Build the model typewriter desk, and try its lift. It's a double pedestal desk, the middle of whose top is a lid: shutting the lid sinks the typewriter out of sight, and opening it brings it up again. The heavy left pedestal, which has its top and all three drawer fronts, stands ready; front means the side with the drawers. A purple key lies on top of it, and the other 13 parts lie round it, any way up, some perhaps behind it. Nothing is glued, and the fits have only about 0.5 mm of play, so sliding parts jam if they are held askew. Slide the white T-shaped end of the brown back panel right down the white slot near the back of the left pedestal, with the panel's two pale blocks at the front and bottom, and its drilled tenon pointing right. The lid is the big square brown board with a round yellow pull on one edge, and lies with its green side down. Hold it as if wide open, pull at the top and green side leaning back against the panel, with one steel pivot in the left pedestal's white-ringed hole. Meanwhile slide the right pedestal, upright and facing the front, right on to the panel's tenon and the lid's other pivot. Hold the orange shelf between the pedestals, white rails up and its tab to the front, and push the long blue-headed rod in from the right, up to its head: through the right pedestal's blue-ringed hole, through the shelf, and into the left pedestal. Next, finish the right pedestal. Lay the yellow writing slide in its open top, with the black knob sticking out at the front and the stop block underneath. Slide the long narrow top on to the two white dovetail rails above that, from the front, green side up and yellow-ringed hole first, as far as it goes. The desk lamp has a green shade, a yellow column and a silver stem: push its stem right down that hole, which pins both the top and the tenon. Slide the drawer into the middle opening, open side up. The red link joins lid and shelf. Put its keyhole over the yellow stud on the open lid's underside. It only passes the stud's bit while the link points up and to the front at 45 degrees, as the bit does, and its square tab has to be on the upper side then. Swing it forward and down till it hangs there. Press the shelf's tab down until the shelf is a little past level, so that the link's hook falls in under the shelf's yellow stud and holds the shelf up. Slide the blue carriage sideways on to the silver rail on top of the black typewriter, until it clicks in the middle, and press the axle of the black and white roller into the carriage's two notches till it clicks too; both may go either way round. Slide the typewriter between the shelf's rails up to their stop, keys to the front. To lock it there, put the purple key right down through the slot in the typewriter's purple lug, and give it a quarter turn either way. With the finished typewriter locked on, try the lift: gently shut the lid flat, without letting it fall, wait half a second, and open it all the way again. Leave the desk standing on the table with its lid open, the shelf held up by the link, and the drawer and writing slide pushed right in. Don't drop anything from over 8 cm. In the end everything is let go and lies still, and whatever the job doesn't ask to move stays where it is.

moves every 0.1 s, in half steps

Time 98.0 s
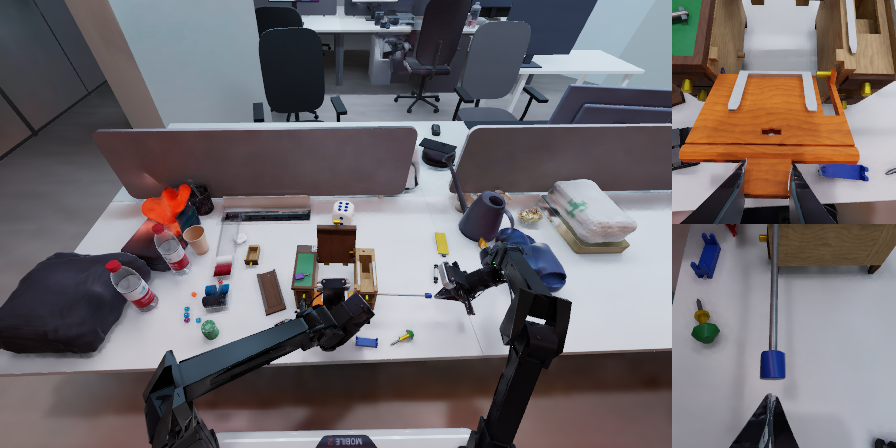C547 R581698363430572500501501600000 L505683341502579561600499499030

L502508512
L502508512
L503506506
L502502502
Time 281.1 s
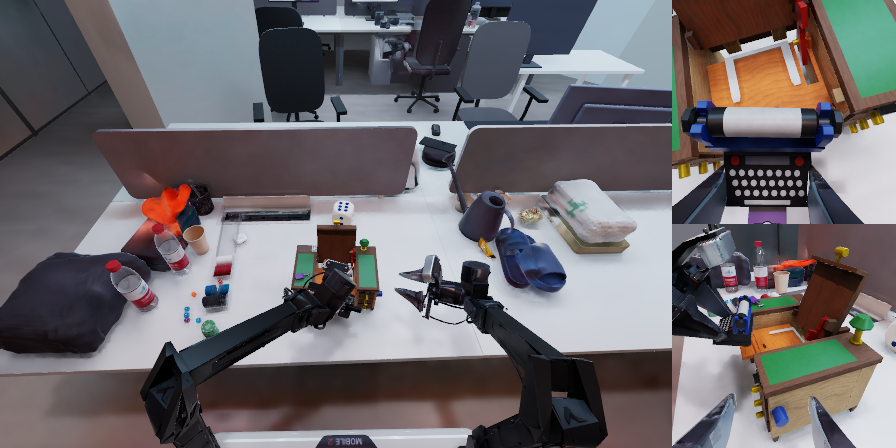C547 R548673359408521534534500594048 L503684354512576563596508472052

L507508533517474490490
L507514533517474490490
L504512528515476490490
L501504524515480492490
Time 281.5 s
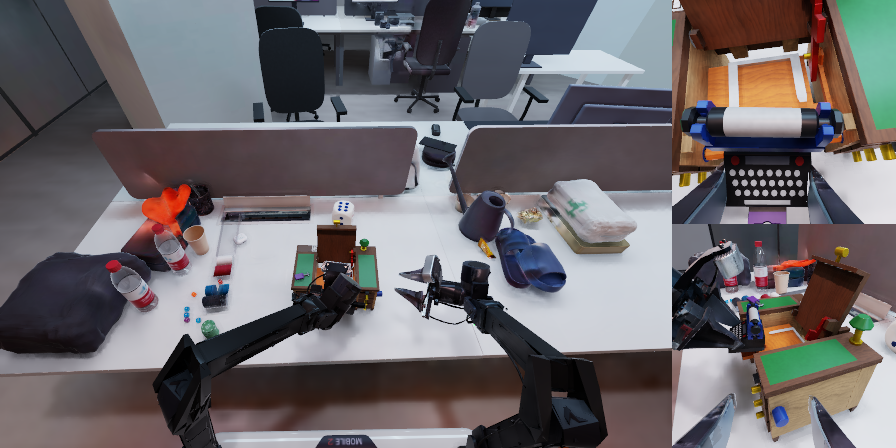C547 R548673359408521534534500594048 L505688359507571570599503486052

L501502522513482492490
L499502520513484494490
L498498516511486494490
L498500516512486496490
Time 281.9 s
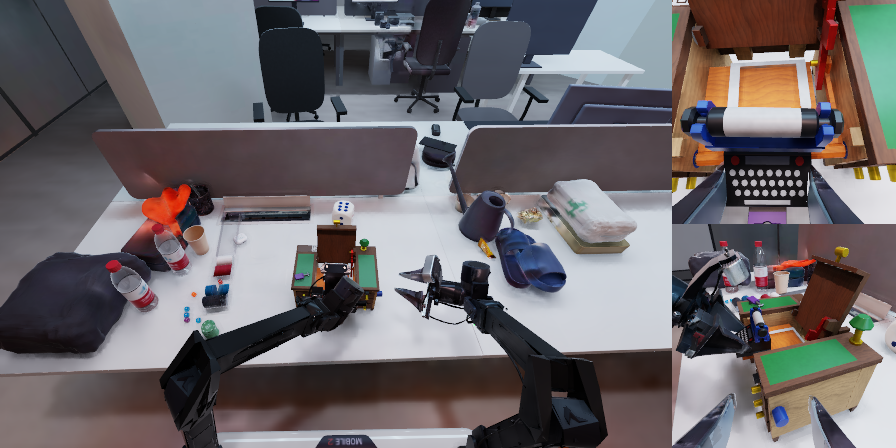C547 R548673359408521534534500594048 L505690361505569573600501493052

L498500516511486494490
L498500514510488497490
L495496511508490497490
L495490511508494499490
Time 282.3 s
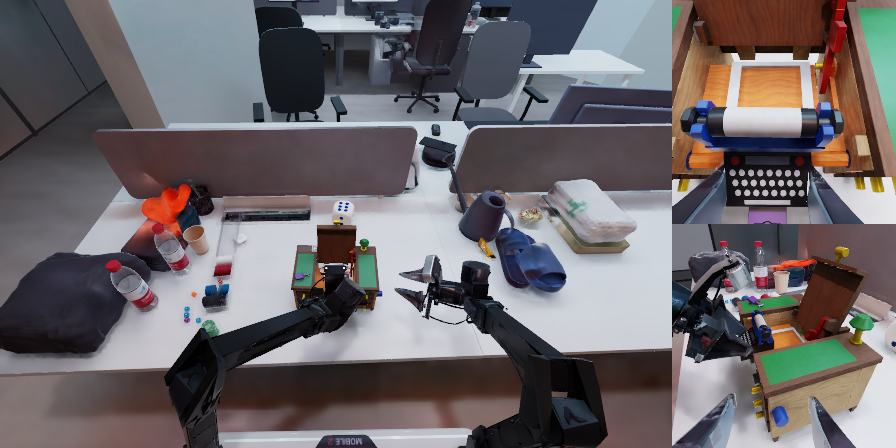C547 R548673359408521534534500594048 L505691362503567574600499497052

L497490508508494499490
L497490508508496501490
L495490509506496501490
L497492506
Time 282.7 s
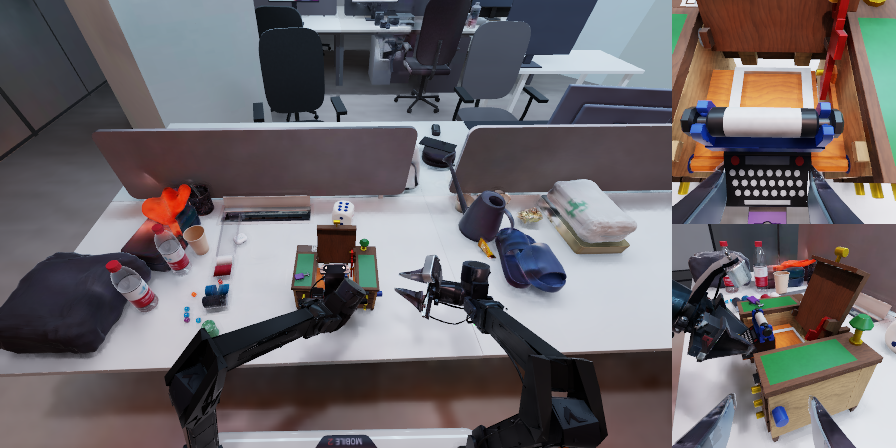C547 R548673359408521534534500594048 L505691362502566575600499498052

L497496505
L499496504
L498496502
hold
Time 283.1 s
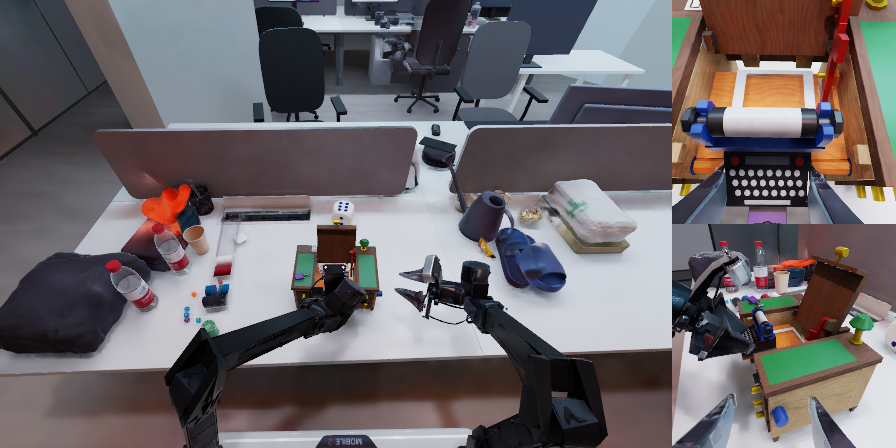C547 R548673359408521534534500594048 L505690363502565576600499499052

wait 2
L500504500
L500510502
L500514502
L500518500
L500514498
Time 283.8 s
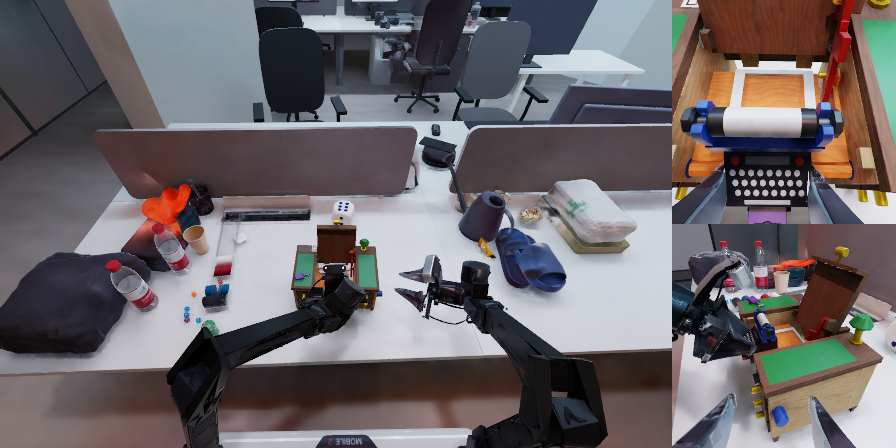C547 R548673359408521534534500594048 L505691363502565576600498499052

L500510498
L500506498
L500506498
L500506498
L500506498
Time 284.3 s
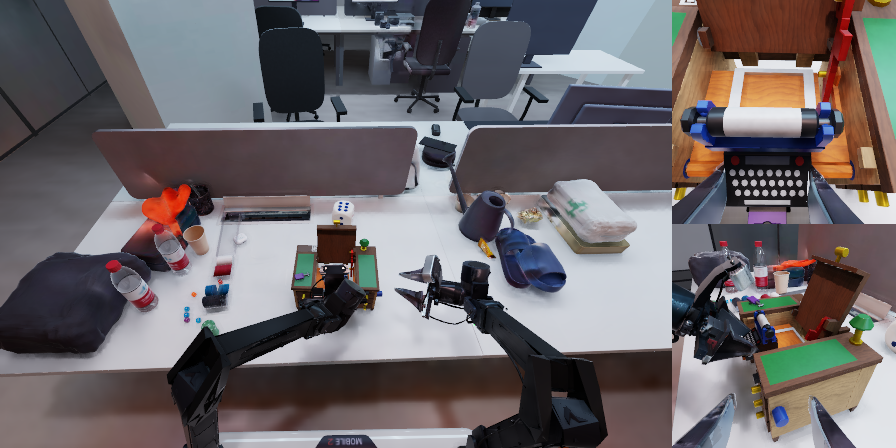C547 R548673359408521534534500594048 L505692363502565576600498499052

L500506498
L500504498
hold
hold
hold
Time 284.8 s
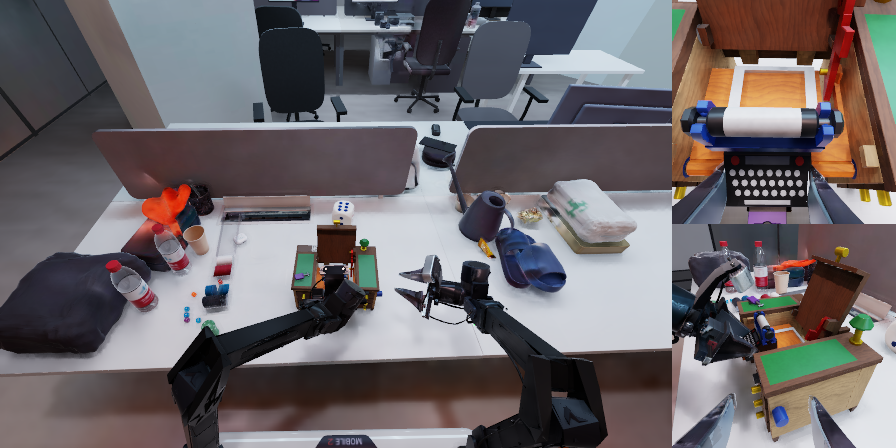C547 R548673359408521534534500594048 L505692363502565576600499499052

L500500498500500498514
L500500498500500498510
L500500498500500498507
L500500498
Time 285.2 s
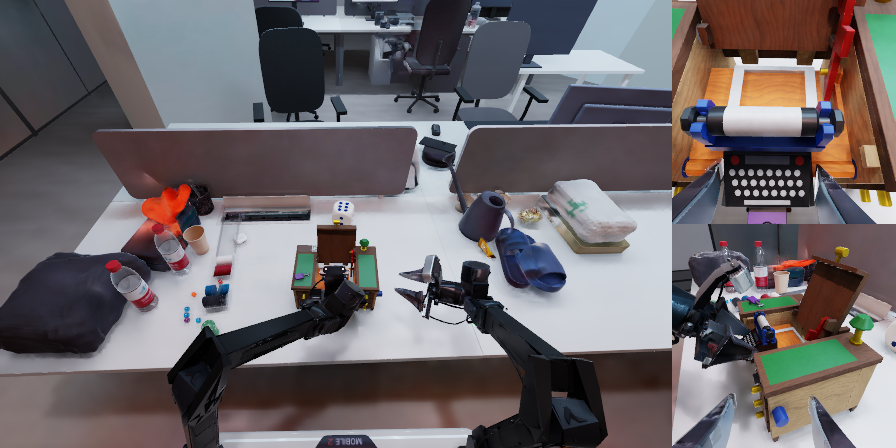C547 R548673359408521534534500594048 L505693363502565576600498499062

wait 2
L500488486
L500478472500500500500
L500474458506502501494
L498480456512502502494
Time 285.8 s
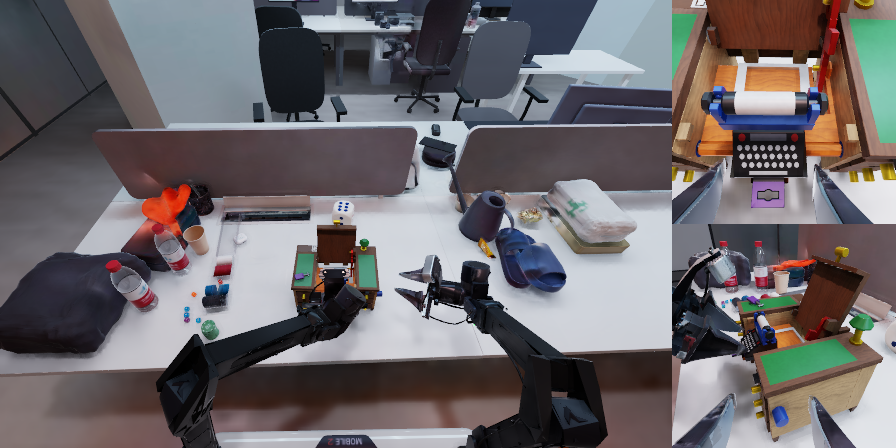C547 R548673359408521534534500594048 L505689358503563578600498498058

L498486468512502502500
L500500484514500500479
L499514492514498500480
L499520494512498502489
